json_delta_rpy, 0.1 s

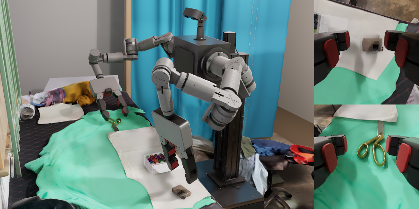R 406 -287 47, -14 79 -60, 99 16 -2, 106. L 330 536 94, -26 -11 -96, -23 97 -5, 100. Camera 856 1679 849, -32 -88 -34, -94 34 0

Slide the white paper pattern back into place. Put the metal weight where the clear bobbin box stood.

{"left": {"position": {"x": -1.1, "y": 3.4, "z": -14.1}, "rotation": {"roll": 0.2, "pitch": 0.2, "yaw": -0.7}, "grip": 1.00}}
